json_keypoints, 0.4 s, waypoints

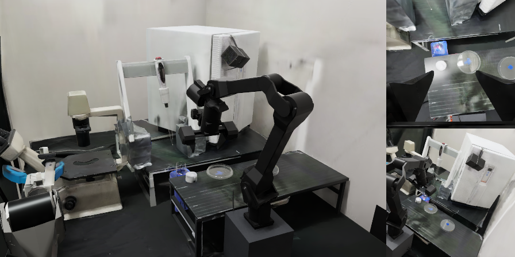R 258 55 125, 37 -3 -93, -7 -100 1, 86. Camera -648 445 576, 87 -33 -36, -35 -94 0
{"arm": {"points": [213.3, 59.0, 236.2, 261.5, 108.1, 124.5, 254.5, 2.3, 125.2]}}

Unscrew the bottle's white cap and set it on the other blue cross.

{"done": true}
